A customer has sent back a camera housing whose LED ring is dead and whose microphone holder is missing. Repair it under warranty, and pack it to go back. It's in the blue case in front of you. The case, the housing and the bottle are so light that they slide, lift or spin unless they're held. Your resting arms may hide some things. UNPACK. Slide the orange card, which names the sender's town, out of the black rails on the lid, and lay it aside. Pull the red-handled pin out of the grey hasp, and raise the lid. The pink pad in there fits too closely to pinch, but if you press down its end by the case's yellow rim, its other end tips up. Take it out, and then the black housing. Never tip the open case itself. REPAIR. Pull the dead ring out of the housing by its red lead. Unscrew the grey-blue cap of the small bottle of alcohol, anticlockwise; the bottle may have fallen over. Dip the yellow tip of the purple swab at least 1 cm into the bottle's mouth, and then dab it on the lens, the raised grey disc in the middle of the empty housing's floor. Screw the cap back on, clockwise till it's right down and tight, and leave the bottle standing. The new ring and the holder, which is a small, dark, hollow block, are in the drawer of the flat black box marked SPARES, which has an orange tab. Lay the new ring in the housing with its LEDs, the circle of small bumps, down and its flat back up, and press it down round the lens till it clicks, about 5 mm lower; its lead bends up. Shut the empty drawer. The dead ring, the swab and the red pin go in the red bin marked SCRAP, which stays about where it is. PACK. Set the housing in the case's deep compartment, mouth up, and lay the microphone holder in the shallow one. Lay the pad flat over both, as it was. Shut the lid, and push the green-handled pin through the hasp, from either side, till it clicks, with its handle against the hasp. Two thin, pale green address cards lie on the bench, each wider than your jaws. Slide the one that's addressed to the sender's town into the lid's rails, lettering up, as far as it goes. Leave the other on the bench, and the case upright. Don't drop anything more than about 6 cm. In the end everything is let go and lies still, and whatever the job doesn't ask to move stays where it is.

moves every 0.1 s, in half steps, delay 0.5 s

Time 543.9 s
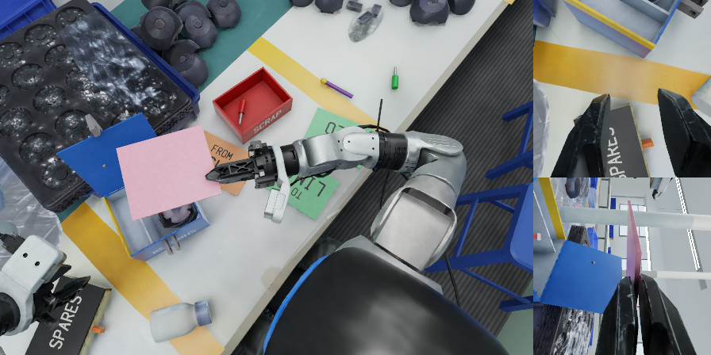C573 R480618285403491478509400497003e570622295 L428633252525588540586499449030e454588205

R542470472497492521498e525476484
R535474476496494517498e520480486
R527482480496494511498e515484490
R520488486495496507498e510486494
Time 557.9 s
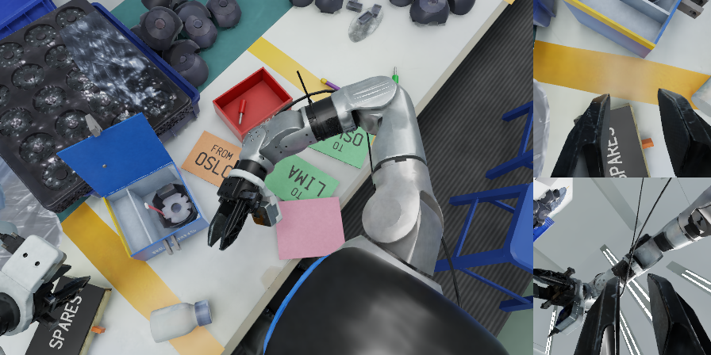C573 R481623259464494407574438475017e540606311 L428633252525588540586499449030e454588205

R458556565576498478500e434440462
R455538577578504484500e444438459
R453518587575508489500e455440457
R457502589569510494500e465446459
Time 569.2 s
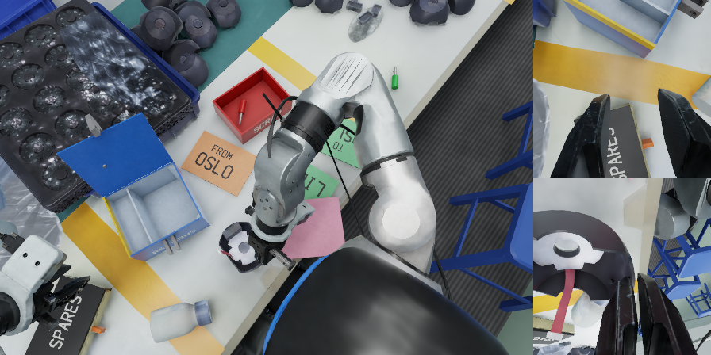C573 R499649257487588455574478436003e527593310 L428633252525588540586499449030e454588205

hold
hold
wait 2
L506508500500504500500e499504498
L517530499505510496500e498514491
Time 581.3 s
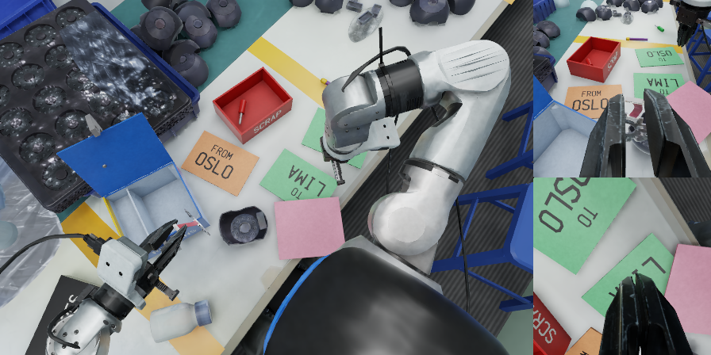C573 R534647305512599510519507402000e559580305 L470619272553527581584497446011e457596190

L511486538497494503491e499498535
L503488519e501496517
L499488508
L502488506
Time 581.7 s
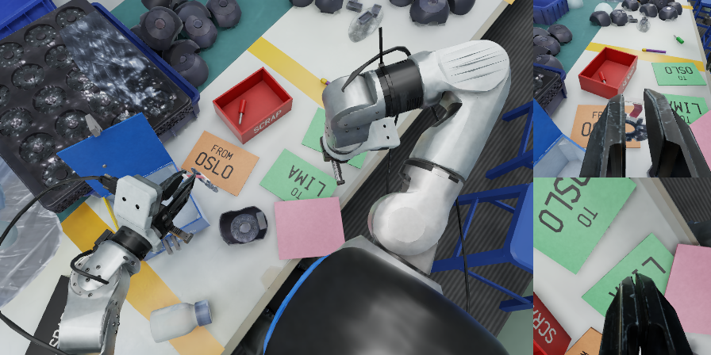C573 R534647305512599510519507402000e559580305 L472617289547528583588494452011e453598204

L504488505
L504488505
L504488505
L503492503
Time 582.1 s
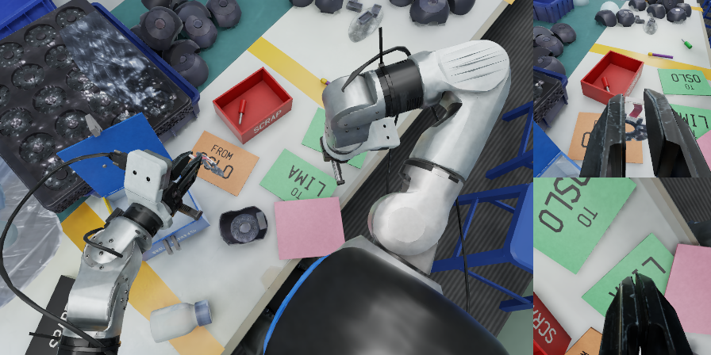C573 R534647305512599510519507402000e559580305 L474617295544530584589492456011e453599210

hold
hold
hold
hold
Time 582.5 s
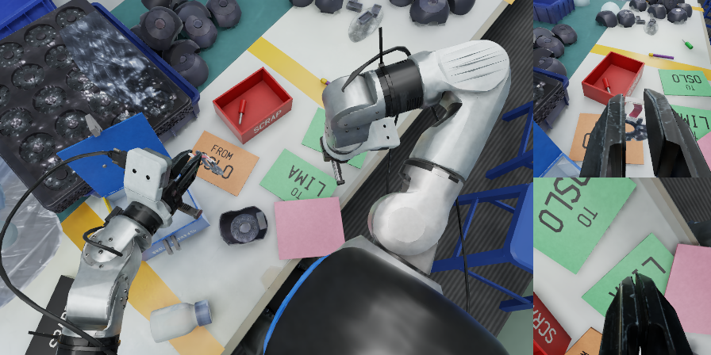C573 R534647305512599510519507402000e559580305 L474616296544530584589493456011e453599210

hold
L500500506500498500491e500502503
L498502520500494500491e501504517
L497504542502490499491e503508534
L495506562500484500491e507510552
L495508578501478502491e512510566
L497514586497472503491e519512575
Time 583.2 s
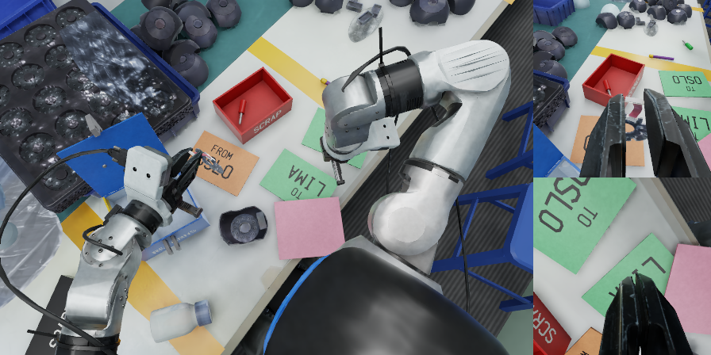C573 R534647305512599510519507402000e559580305 L474615296544530585589494456010e453599212

L502518592497470503491e530512582
L511524590493468504491e540512584
L513526583492468506491e546508579
L521530571490468506491e554508572
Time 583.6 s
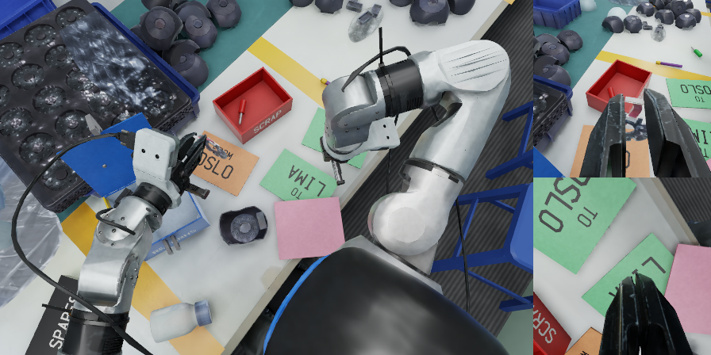C573 R534647305512599510519507402000e559580305 L476616306538530587592493462010e455600220

L525532560489470509491e556508563
L526532546489474509491e555506553
L523528533489478509491e548504541
L515524521491482508491e537502529
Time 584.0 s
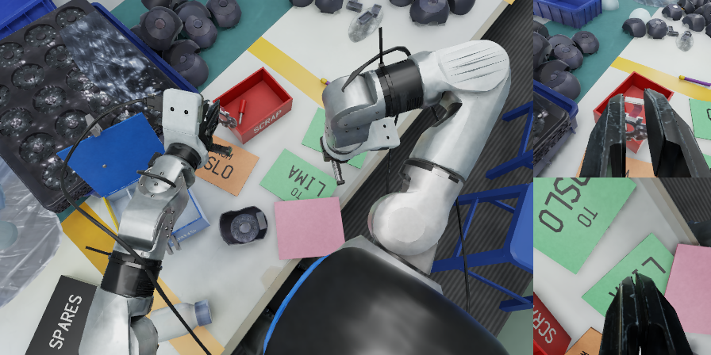C573 R534647305512599510519507402000e559580305 L481620323524533591597494477010e461603235

L508516512494488505491e524502516
L498508504498494504491e511500507
L497506500
L499504498
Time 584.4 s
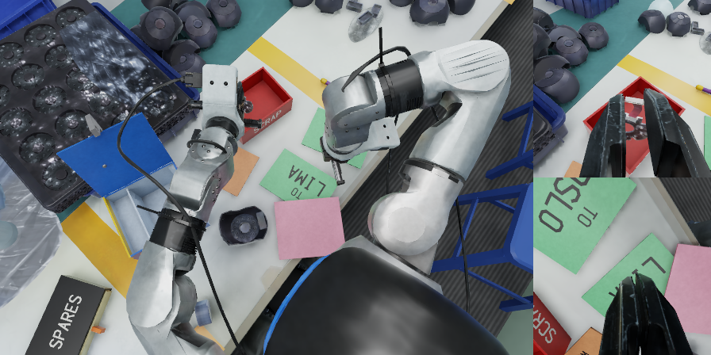C573 R534647305512599510519507402000e559580305 L488625332509540591600497492010e471604246

hold
hold
hold
hold
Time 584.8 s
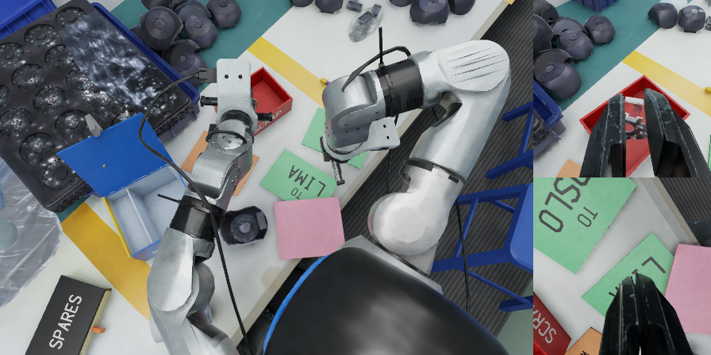C573 R534647305512599510519507402000e559580305 L490627334503542591600499497010e474604248

hold
hold
hold
L498512501
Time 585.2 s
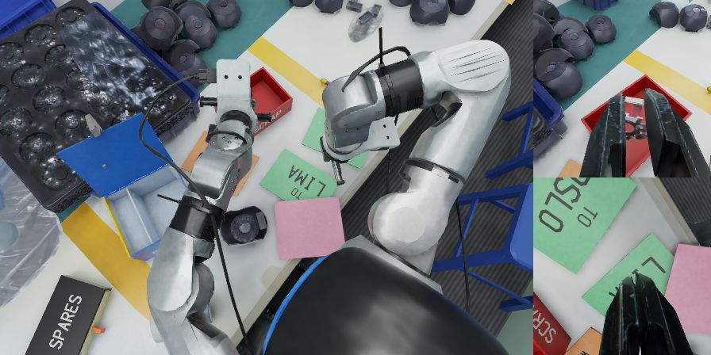C573 R534647305512599510519507402000e559580305 L489627334503542591600499497010e474604248

L498524501
L498534501
L500538500
L501538502
L501536502
